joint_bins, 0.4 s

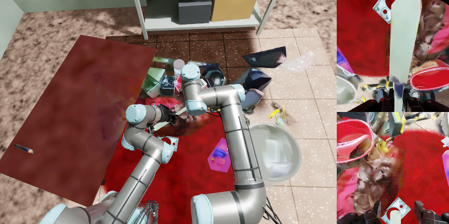R joints 99 -75 67 -82 -90 -116, 571 -26 370, 0 -1 -100, -82 -58 0, 58. L joints 62 -97 106 -130 -105 23, 521 50 369, 33 -47 -82, 82 58 0, 17. Camera 146 -2 1266, 40 9 -91, 3 -100 -8

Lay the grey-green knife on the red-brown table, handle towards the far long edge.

97 131 127 126 128 152 255 161 105 141 140 123 137 1
